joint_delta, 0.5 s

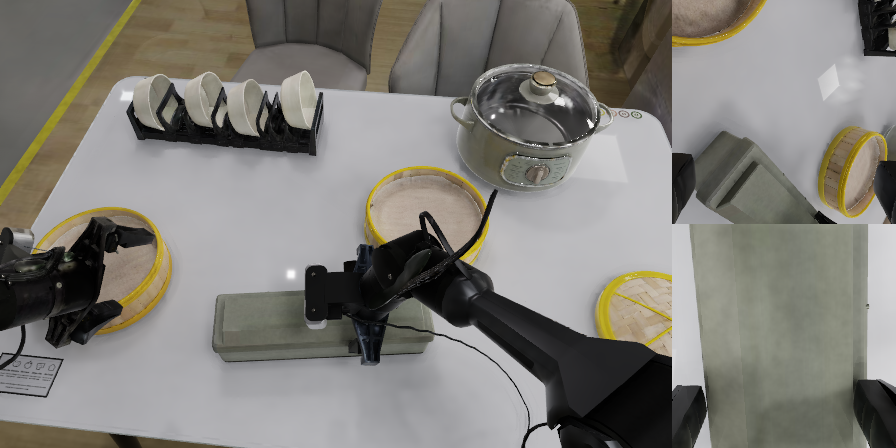R joints 35 109 -80 8 44 -59, 322 -13 79, 13 26 -96, 98 10 16, 72. L joints 17 72 -51 -40 52 -23, 300 279 205, 62 -29 -73, 61 -40 68, 89. Camera 13 -6 734, 59 4 -81, 7 -100 0

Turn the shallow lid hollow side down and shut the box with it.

R496489545488475550459 L500500500500500500501
